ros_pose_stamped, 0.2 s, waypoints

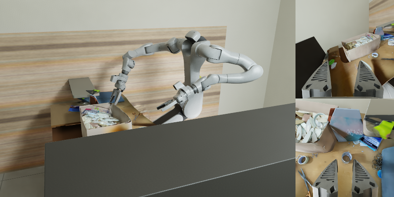R 551 -244 89, 44 12 -89, 26 -97 0, 64. L 352 260 194, 91 -1 -42, -15 -95 -29, 118. Camera 955 1686 830, -32 -88 -34, -94 34 0
right_pose: {position: {x: 0.5511, y: -0.2444, z: 0.0889}, orientation: {x: -0.964, y: -0.128, z: -0.230, w: 0.030}}
right_gripper: {position: 0.0638}
left_pose: {position: {x: 0.3520, y: 0.2595, z: 0.1943}, orientation: {x: -0.831, y: 0.142, z: -0.531, w: 0.085}}
left_gripper: {position: 0.1184}

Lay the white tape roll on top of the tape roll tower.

right_pose: {position: {x: 0.5490, y: -0.2443, z: 0.0929}, orientation: {x: -0.964, y: -0.128, z: -0.231, w: 0.030}}
right_gripper: {position: 0.0595}
